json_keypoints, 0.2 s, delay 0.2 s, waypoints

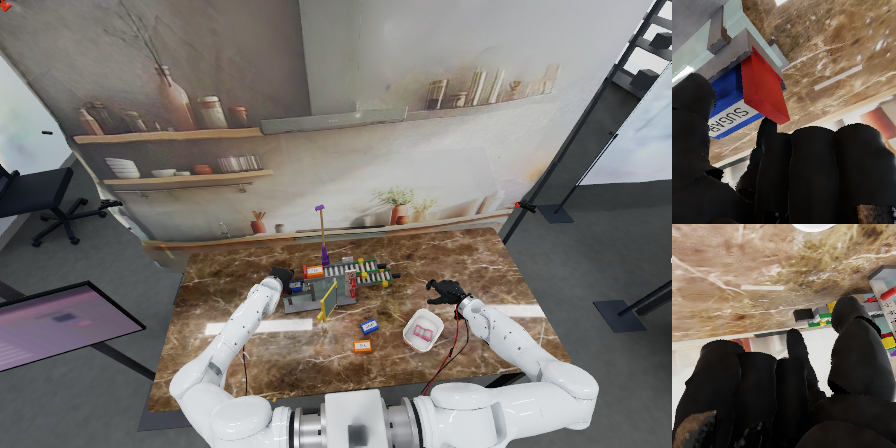R 463 -363 145, 15 80 -58, -98 19 0, 39, tips 1 -116 211, 11 -170 196, -24 -127 100, -12 -129 91, 9 -120 82. L 568 218 114, 2 -20 -98, 100 9 0, 54, tips -40 110 206, -24 173 201, -28 125 101, -16 122 93, 2 118 86. Camera -85 28 1237, 66 -3 -75, -7 -100 -2
{"right": {"points": [444.3, -458.9, 214.3, 491.8, -368.2, 144.9, 433.3, -357.1, 144.9], "thumb": [0.5, -115.9, 210.8], "index": [10.6, -170.1, 196.0], "middle": [-24.2, -126.9, 99.9], "ring": [-12.4, -128.5, 91.3], "little": [8.7, -120.1, 81.7]}, "left": {"points": [566.1, 242.5, 231.9, 605.2, 221.6, 114.4, 531.7, 215.0, 114.3], "thumb": [-40.5, 110.1, 206.0], "index": [-24.1, 173.1, 201.2], "middle": [-28.3, 125.3, 100.6], "ring": [-16.2, 122.4, 92.7], "little": [2.3, 117.8, 86.5]}}

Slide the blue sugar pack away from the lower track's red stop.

{"right": {"points": [444.5, -458.7, 214.1, 493.3, -368.1, 145.0, 431.8, -356.6, 145.0], "thumb": [0.8, -116.1, 210.7], "index": [10.9, -169.6, 195.8], "little": [8.6, -120.1, 81.6]}, "left": {"points": [566.2, 243.0, 224.2, 577.9, 219.5, 106.7, 558.0, 217.7, 106.8], "thumb": [-30.7, 116.2, 205.4], "index": [-17.4, 162.4, 197.4], "middle": [-28.4, 125.4, 100.6]}}
